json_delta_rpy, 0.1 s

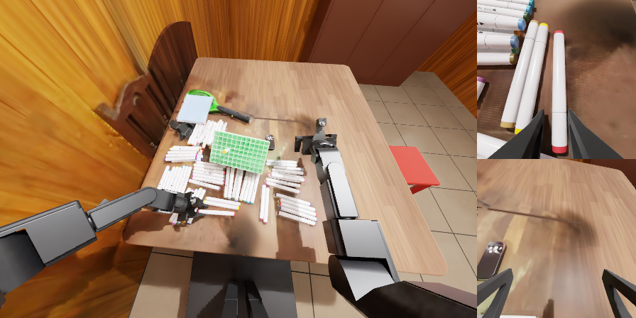R 612 -277 144, 85 -11 -51, -4 -99 15, 99. L 340 157 14, -4 -71 -71, -100 6 0, 27. Base. Camera 220 23 646, 50 0 -87, 0 -100 0

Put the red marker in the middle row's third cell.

{"left": {"grip": 0.24}}
